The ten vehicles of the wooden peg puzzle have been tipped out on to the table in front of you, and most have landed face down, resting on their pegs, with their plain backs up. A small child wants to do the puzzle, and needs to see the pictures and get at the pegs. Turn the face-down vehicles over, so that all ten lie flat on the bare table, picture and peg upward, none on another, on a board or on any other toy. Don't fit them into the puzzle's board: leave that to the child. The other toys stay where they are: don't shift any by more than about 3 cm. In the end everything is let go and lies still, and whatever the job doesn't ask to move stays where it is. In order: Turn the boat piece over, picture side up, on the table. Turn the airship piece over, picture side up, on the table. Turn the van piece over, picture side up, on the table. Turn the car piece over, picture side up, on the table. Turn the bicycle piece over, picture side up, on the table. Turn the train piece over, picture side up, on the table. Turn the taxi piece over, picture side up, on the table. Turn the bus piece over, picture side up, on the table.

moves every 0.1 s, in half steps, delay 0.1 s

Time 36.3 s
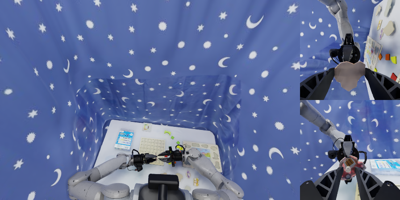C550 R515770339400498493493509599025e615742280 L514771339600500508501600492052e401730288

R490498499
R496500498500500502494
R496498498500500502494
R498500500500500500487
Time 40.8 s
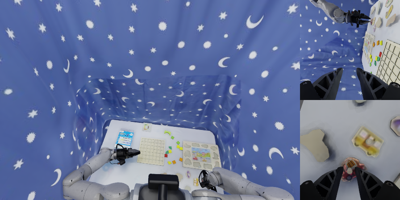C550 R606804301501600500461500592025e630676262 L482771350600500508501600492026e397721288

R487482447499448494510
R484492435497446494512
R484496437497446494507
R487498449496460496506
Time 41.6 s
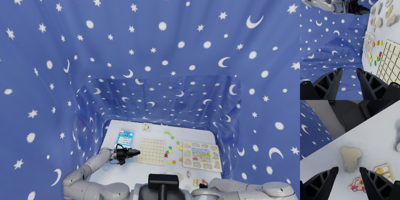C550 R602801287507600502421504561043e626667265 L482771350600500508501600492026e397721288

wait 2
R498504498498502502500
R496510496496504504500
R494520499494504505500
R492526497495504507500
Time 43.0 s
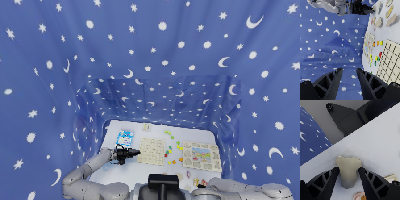C550 R600809286502600496423504563034e629675265 L482771350600500508501600492026e397721288

R500502500500502500487
R500500500500502500488
R502492502500500500491
R502484502500500500492
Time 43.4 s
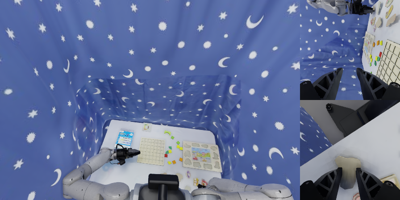C550 R600808286502600496423504563024e629675265 L482771350600500508501600491026e397720289

R485466510497504506494
R470454517493506515504
R446452541491512527500
R427456553486518538500
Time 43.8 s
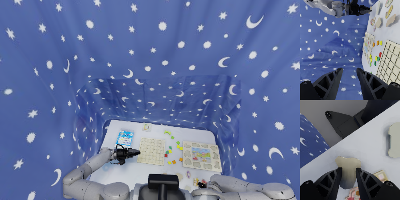C550 R593800287489599489427500568024e628672264 L482771350600500508501600491026e397720289

R416462568482522542500
R411464573480524546500
R405466576481524548500
R409468573481524548500
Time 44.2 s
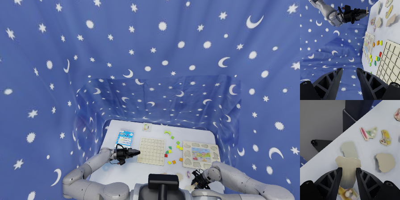C550 R574792300455586478441490580024e631684263 L482771350600500508501600492026e397720289

R407466571479526550500
R408466569477526549500 Le501492508
R406466569479526548500 Le501490510
R404464570479526550500
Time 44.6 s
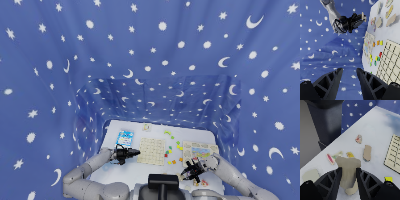C550 R554785313423559476462487592024e631711264 L482771350600500508501600492026e397719289

R404464570477526551500e459630512 L514500495
R406466567477526549500e449618515 L529500487
R406464567477526551500 L560500474500500496500
R406464565477524551500 L583500466
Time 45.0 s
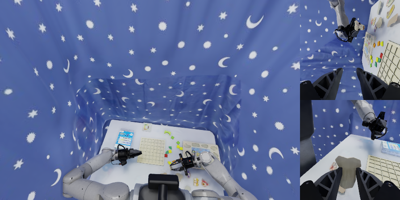C550 R534777327404523486484494599024e622735267 L488771348600499509501600492026e397720290

R411468559476522547500 L594500459497500494500
R417470556478522542500 L594498459499498494500
R442480540485516530500 L571502465
R462486526490510521500 L546500475
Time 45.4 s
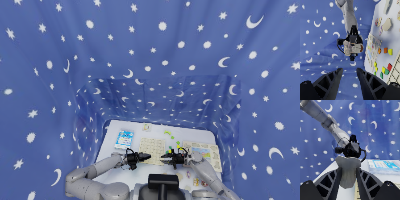C550 R517771338400493499498506600024e611749270 L506770341599496510505600492026e399723291

R483492516495506511500 L519502490
R494498505 L507502493
L502504498
L500504498
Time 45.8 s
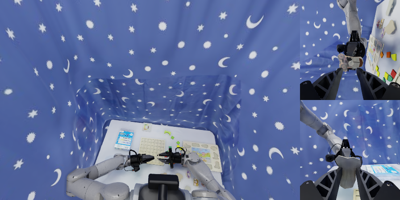C550 R515770339401488501500508600024e608752270 L508770340599496510505600492026e399724291

L500504498
L502504498
hold
hold
hold
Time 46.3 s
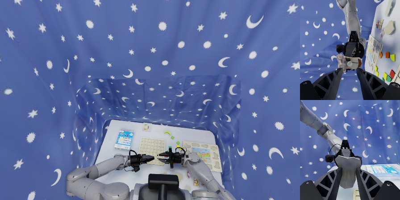C550 R515770339401488502501508600024e608752270 L508771339599496510504600492026e399724291

hold
L504500500
L510500499
L518500496498504502500
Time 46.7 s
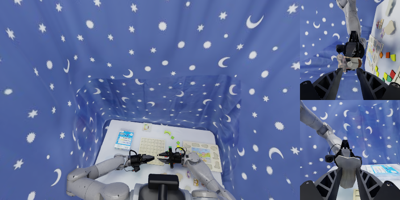C550 R515770339401488502501508600024e608752270 L509771339599496510505600492026e400725292

L525498493
L526496495
L524498498500502500500
L514500501
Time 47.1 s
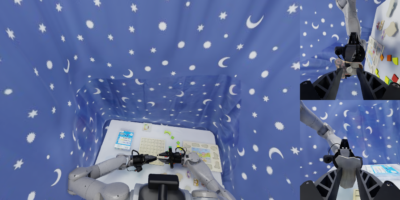C550 R515770339401488502501508600024e608752270 L514771339600497508504600491026e401726293

L508500501
L504502500500500502494
L502500500500500502494
L500500500500500500487
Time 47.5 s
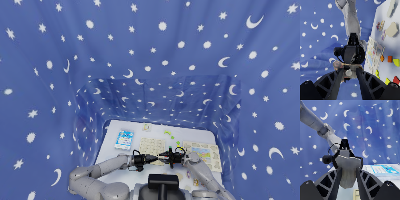C550 R515770339401488502501508600024e608752270 L515771338600498507503600491021e401726294

L500500502500500500488
L500502502500500500491
L500502500500500500493
L500500500500500500494
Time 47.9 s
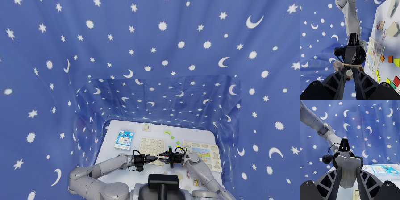C550 R515770340401488502501508600024e608752270 L515771339600497507503600491010e401727294

L500500500500500500495
R500500500500500500518 L500500500500500500504
R500500500500500500518
R506502497500498498500 L490502497500500504500
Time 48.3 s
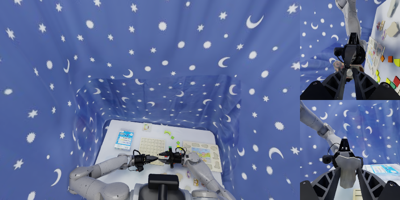C550 R515770340401488502501508600040e609751270 L515771339600497507503600491010e401726293

R512504497500498496490 L482504496501500506500
R517516490502498482500 L464514485500502520500
R521524484505496471505 L451524477499504534500
R518528474510492459511 L445528469499502548500
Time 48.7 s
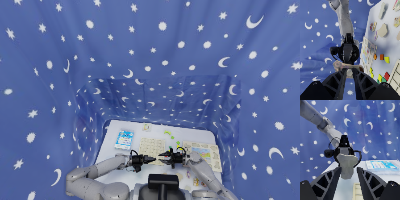C550 R519774338400500500500506600035e613747270 L508774336599513507488599491010e397719289

R511536469511492449507 L446532463499502556500
R507534465511490447500 L448532457500504558500
R506534463511490447500 L450532459498504559500
R507534465513490445500 L448530459498504559500
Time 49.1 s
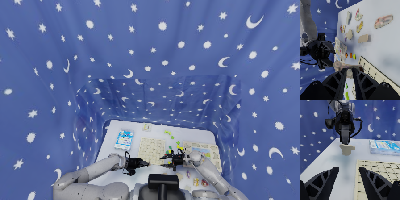C550 R521783332408539496496500600041e619740270 L495784329583555505445583490010e392708280

R506534463511488445500e509484507 L448530461499506556500
R504532463511488447500e499498514 L448530463499504556500
R503532466511490449500 L446532463500504558500
R502532464511490449500 L446532461500504558500
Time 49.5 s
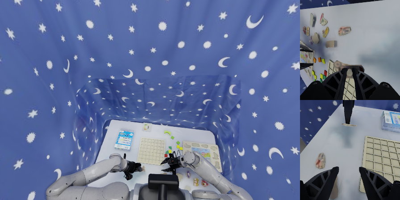C550 R524790326429571495489496599041e621737272 L484791322556583503417556491010e391704277

R502532464511488447500 L448532461498504559500
R501528466509488451500 L452530462497504555500
R499526470510490457500 L454528464499504552500
R498520476507492469500 L467522473500502538500
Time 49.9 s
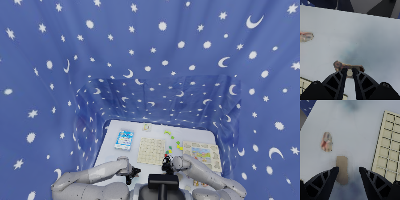C550 R527799320466594499481494598041e617739282 L470799314510600502401510492010e393709283

R496512482504494480500 L484514477498502522500e512538519
R499504492501496490500 L491508489499502510500e506524503
R495500494 L501502494
hold
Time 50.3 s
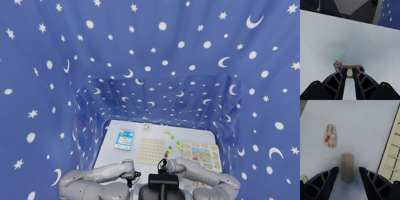C550 R526800318474597499477495597041e614740288 L468801312500600501400500493010e395715286

hold
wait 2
R500508498500500502500 L500506500
R500518498498500504500 L500512500
R502530498496500504500 L500522498498498500500
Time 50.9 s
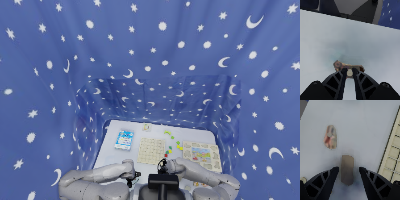C550 R526802317473596499476495597041e614740287 L468802312500600501400500493010e395715287

R502538500496500504500 L500528496
R500532498 L500530498
R500522498 L500528498
R498508500 L500520498
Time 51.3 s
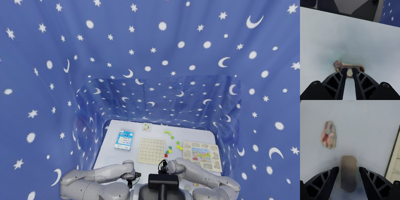C550 R525807317471596497476495597041e614742284 L468807312500600501400500493010e395717287

L500512498
R500500500500500500494e497508488 L500508498498500500517
R500502500500500500494e497510488 L500504498498500500517
R498502498500500500487 L500502498500500500511
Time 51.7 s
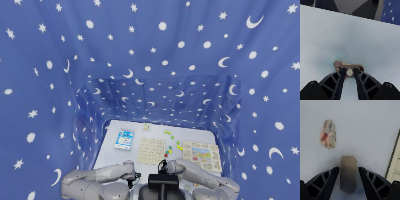C550 R525808317471596497476496597037e613743284 L468809311500600500400500493025e396718288

R500500500502500500487
R502500500502500500487
R502500500500500500488
R502492500500500500491 L502492498
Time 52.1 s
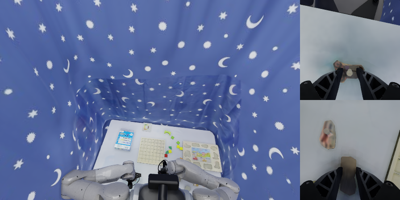C550 R525808317471596498476495597024e613743283 L468809311500600500400500493026e396718288

R502484500500500500494 L502484500
R503466506499500508494 L507468507499500492500
R501452512498502516504 L514456515500498484500
R496448522495506531500 L529454525503498468500
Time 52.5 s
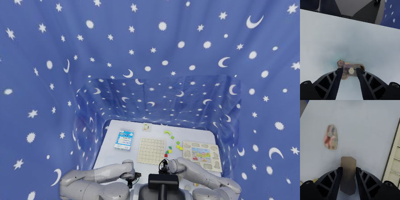C550 R526802318465594496477496597024e615741281 L469803312506600499400506492026e394714285

R489448527490506545500 L541456532503498453500
R493456535489510551500 L542458538503496449500
R494460539487510554500 L544462540503496445500
R492462537485510554500 L546464542502496443500
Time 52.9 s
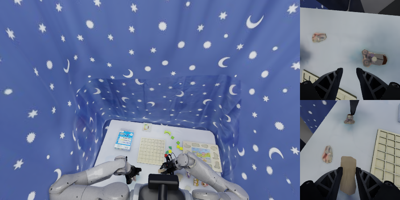C550 R521790323432573490482497598024e618740274 L481794318544590501411544491026e391705278

R492462539485510554500e485526469 L542466540503496445500
R490462537485510556500e475538474 L542466538503496445500
R490460537486512558500 L542468538501496444500
R491462535485510556500 L544468538501498444500
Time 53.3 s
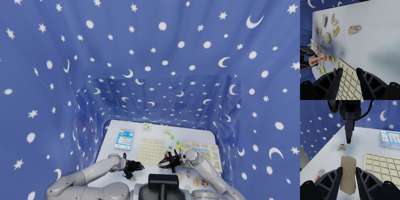C550 R518780330408537489488501599024e615745270 L492785327578562504438578491026e391705277

R489462535485508556500 L544470538501496446500
R489466533487508552500 L544470538501496446500
R491468531487508548500 L544470538501496444500
R494478523489506535500 L540474536501496448500
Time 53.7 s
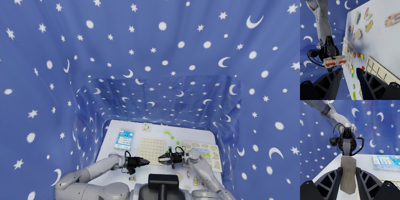C550 R516772336400498492492507599024e607753270 L502776334597523506477597491026e394715284

R496488517494504523500 L535478533501498452500
R499494510497502510500 L524486524501498468500
R500498504 L516494517500498480500e521542506
Re513490505 L507496509501498490500e510526497
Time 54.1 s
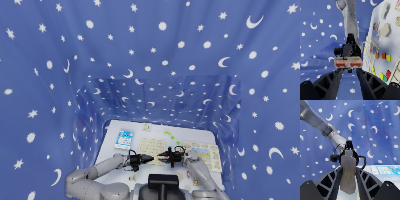C550 R515770339401487494493509599024e603756271 L508772339600497508504600491026e399725290

Re513490505
R500504498
hold
hold
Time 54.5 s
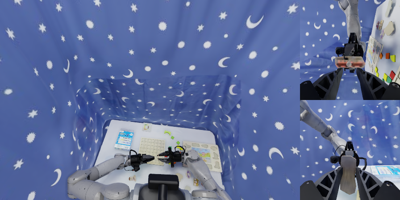C550 R515770339401487494493509599024e604755272 L509771340600495508505599491026e400728289

hold
hold
hold
hold
hold
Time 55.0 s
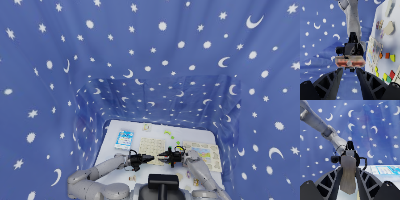C550 R515770338401487494493509599024e604755272 L509772340600496508505599491026e400728290

L508500497500502500500
L516500496500504502500
L526498495
L534494497500504500500
L528494497
L516494498
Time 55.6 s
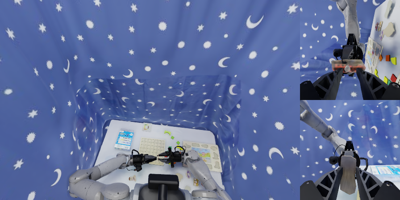C550 R515770339401487494493509599024e604755272 L513772339600497506504600491026e401729291

L508496501500500500494
L506496499500502500494
L504496500500500498487
L504498500500500498488
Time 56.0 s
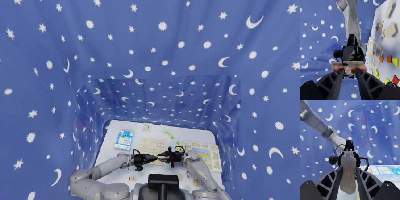C550 R515770339401487494493509599024e604755272 L515771339600497505504600491019e402730291

L502498500500500500491
L502500500500500500493
L502500498500500500494
L502500500500500500495
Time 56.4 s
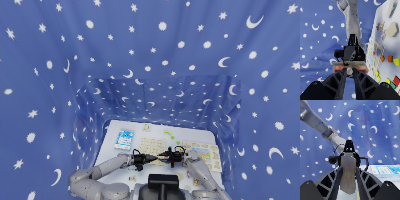C550 R515770339401487494493509599024e604755272 L515771339600496506504600491010e402730291

R502500500502500500517 L500500500500500500504
R502500500502500500517
R508502499502500498500 L494502499500502502500
R516504498502498496491 L488504497502502504500
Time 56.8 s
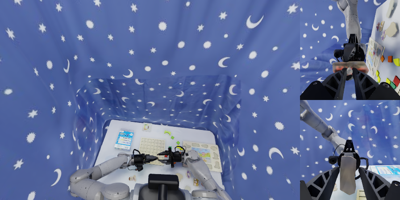C550 R516770339401488494493508599039e606754272 L515771339600497505504600491010e401729291

R531514491506492483504e535470511 L479512492506504518500
R541522486513488471508e548456513 L474520484507508529500
R546528479520484458510 L478524478510514541500
R543532472521480452500 L485528473513516549500
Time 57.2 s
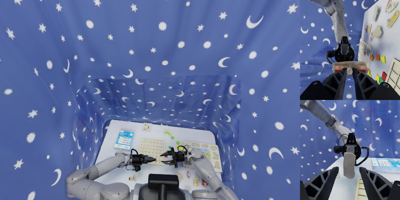C550 R523775336401509486486502599044e612747274 L510777336598518500482598497010e399724290

R545532471523478449506 L487526471515516553500
R545532469523478448500 L489526471515516553500
R543532470523478448506 L489524471513518551500
R543530470523478449500 L489526471513518551500
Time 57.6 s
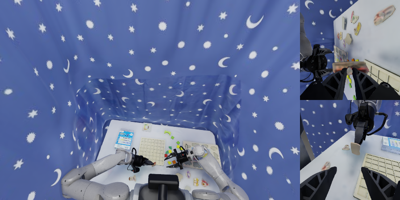C550 R533783330416548476470495595051e620737275 L507785330582556492444582510010e397718290

R543530470523478449506e527450509 L489526473515516549500
R545530469521476450505e523454512 L491524471513516547500
R545530469521476450506 L489526471513516549500
R543530470523478449500 L491526473513516549500
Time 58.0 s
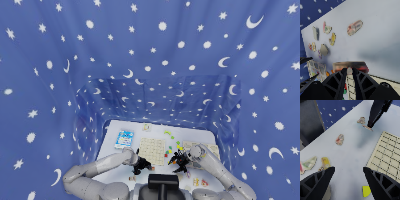C550 R544790324445580476454495588058e624730277 L503792325554584492419554525010e400720296

R543530470523476449506 L491526471513516549500e543542552
R543530468521476450505 L489526471513518551500e556548559
R537528470520480454506 L491526471511516547500
R531524471518480458500e496492524 L490526475510514545500
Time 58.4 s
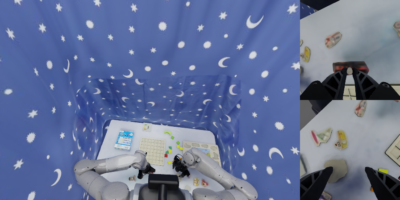C550 R554797319482597485440501580065e625727279 L500798320518598497409518538010e409727307

R520516478511484471500e499488526 L492520483507510533500
R515510485506490481500 L495512488504508520500e541490546
R508504495503496492500 L496506496503504510500e519480530
R498502496
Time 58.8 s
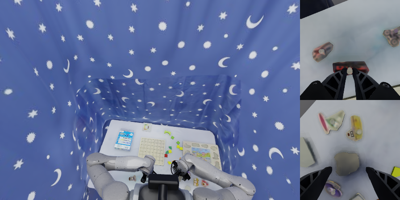C550 R558800317498600491435506576067e624726282 L499801317501600500410501544010e418729315

hold
hold
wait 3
R502506498 L500506500
R502512498 L500512500
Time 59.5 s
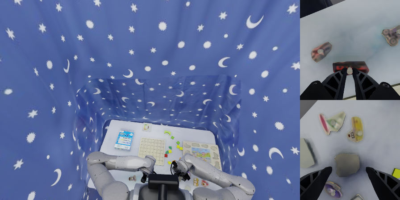C550 R557800316498600490435506575067e624727282 L499801317500600501410500544010e419728317

R502522496500498498500 L500522498498498500500e505484514
R502530496e499494512 L500528496e506480518
R499530494e499492514 L498528502
R506526497500498498500 L500526498
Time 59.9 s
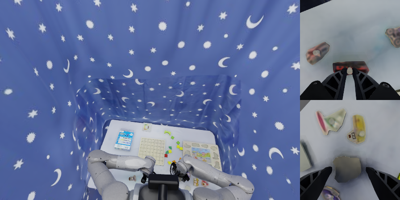C550 R557805315499600490434506575067e624727283 L498806317500600501410500544010e420726318

R504520500 L500518498
R500512500 L502512496e506480516
R500506498500500500494 L502506498498500498517e508474521
R500504498500500500494e501486512 L500504500498500500517
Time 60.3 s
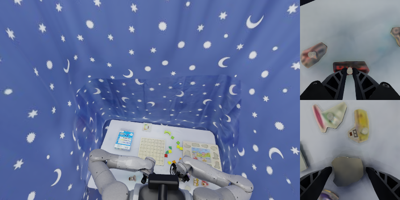C550 R558808316500600491433507574065e624726284 L499809317500600500410500544015e421725320

R498502498500500500487e501486512 L498502500500500500511
R504500504502500498487
R502500502502502500487
R500500500500502500489
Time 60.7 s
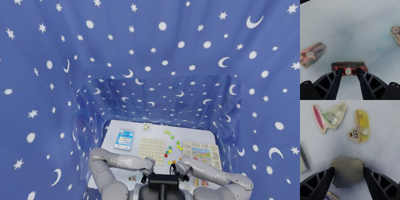C550 R558808316500600491433507574049e624725285 L498809317500600500410500543026e421724321

R500492500500500500492 L502490498
R500484500500500500493 L502482498
R492468505497502506494 L501466506497496490500e480464500
R487458509495506513504 L501454510496494480500e458452486
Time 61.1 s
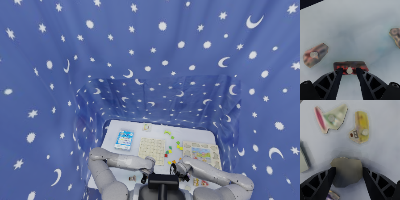C550 R557805315498599488434507574048e625724284 L499805317503600498409504542026e417721318

R476454522492512525500 L502452522495490466500
R464456526487516535500e514468495 L506456522489486453500
R463462536484520542500e512474495 L503460528489484449500
R461466536482520546500 L501464526489484449500
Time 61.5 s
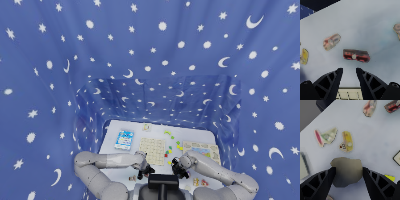C550 R549796318472594480440499580048e626720283 L501796321535593493412535533026e405713307

R459466536480524546500 L499468528487484451500
R459468532478524546500 L497470528487484451500
R459470534479522548500 L499470528489482451500
R457470532478522546500 L497470528487482451500
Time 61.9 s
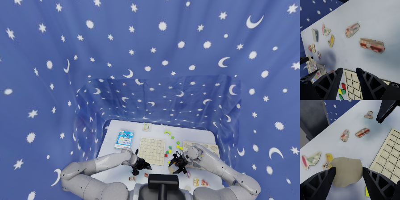C550 R539788325437573473455493589048e627720282 L502788327569572492430569519026e396710294

R457470532478522546500 L497470528487484449500
R455470533479522548500 L495470531487482447500
R457472532476522547500 L495470533487482447500
R457472530476522547500 L495472533487482447500
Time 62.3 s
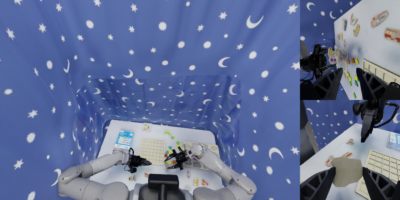C550 R529780331412541476471495596048e624727283 L502779333593538497463593504026e395712290

R455472531479522548500e473556495 L499472530487482447500e513544507
R455472529477522549500e467562493 L501474528485484449500e517552508
R458474526478520544500 L512482523488488461500
R464478524480518540500 L524488520493490473500
